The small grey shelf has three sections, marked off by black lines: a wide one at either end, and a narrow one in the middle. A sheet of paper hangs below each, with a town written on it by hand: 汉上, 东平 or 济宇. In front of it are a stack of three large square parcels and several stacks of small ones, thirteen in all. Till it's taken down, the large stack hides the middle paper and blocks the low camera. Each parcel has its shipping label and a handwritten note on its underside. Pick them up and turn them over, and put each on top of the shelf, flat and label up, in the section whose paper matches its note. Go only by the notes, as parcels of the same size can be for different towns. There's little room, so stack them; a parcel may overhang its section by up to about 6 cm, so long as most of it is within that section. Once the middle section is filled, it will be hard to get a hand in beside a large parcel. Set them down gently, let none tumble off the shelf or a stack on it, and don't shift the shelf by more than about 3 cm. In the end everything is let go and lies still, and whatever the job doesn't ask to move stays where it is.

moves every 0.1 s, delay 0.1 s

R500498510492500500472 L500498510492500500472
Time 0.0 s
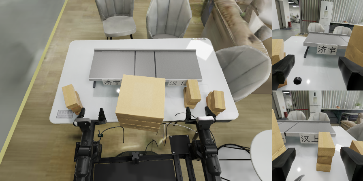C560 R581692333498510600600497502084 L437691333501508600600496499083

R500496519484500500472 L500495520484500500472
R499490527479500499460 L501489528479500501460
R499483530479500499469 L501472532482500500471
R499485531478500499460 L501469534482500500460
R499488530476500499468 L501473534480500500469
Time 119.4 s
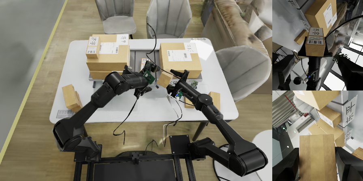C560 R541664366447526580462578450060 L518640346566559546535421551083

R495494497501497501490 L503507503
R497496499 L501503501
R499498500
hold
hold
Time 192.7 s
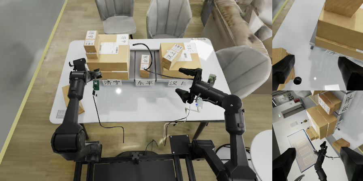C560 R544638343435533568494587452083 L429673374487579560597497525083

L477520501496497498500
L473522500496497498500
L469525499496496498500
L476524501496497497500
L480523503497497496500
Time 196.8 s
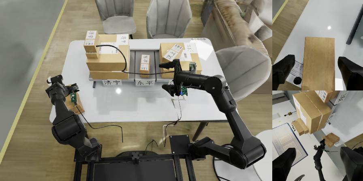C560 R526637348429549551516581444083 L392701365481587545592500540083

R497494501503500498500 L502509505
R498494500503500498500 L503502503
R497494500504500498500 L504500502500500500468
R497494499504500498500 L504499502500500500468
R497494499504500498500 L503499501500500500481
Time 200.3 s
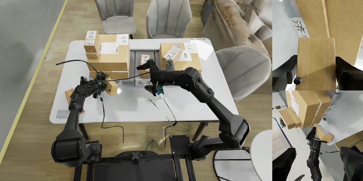C560 R504639347432559543533577446083 L454683372538561569531421553062

R506488500507502499500 L532480497502497478490
R505488499507502499500 L534476496502496476490
R503487499507502499500 L539468494502496473490
R502487500507502499500 L540464492502496471490
R505487501507502499500 L528472494501498478490
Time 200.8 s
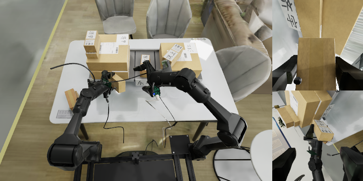C560 R501640346433560543535577447083 L468675371548546575502414551062

R507487501507502499500 L524474493501499480490
R508487501507502499500 L522475492501499482490
R508486501507502499500 L523474491500500482490
R509486502507502499500 L519478492500501485490
R510485502507502499500 L517481492499502486490
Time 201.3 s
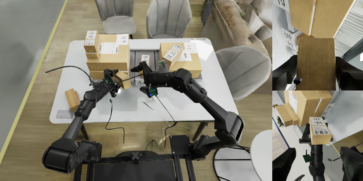C560 R498641345433561542537577448083 L475667369551533579481415548062

R510485502507503500500 L516481492500502487490
R510485502507503500500 L516482492500502488490
R511485502507503500500 L515484492499503489490
R511485503507502500500 L514485492499503490490
R511485502507502500500 L514486492499504490490
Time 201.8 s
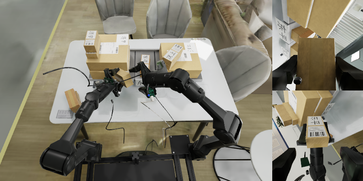C560 R497641345434562542538576448083 L478663368552527581470417548062

R511485502507502500500 L515485491500504490490
R512484502507502500500 L514485492500504491490
R513484503507503500500 L512488493500504493490
R514484503507503500500 L511491493500505495490
R514484503507503501500 L511491494501505496490
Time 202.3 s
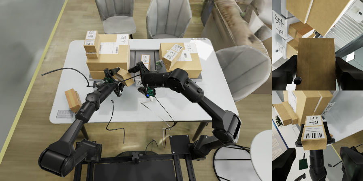C560 R496641345434562542539576448083 L479661368552524582463420547062

R514484503507503501500 L511492494501506497490
R512485502506502501500 L511492493501506497490
R509488500505501501500 L510493494501506498490
R505493500503501501500 L508494495501505498490
R502497500 L505495497501503499490
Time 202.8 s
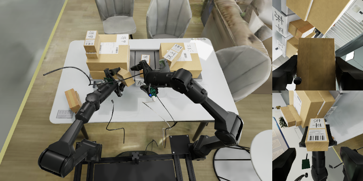C560 R499638346435560547538579451083 L481660367554523581462421548062

L502496499
R498502501 L500498500
R498502501
hold
hold
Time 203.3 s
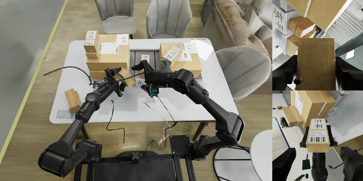C560 R499637346435559548537579452083 L482659366556522580462421548062

hold
hold
hold
R499503504497495502500
R499505508494490504500
R494509511493486506500
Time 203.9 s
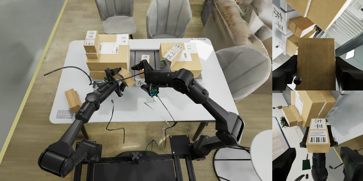C560 R499637346433559546537579452083 L482659366556522580462421548062

R489514512492485506500
R479518512494489505500
R475519510496493504500
R475516508497497503500
R478512505498498502500
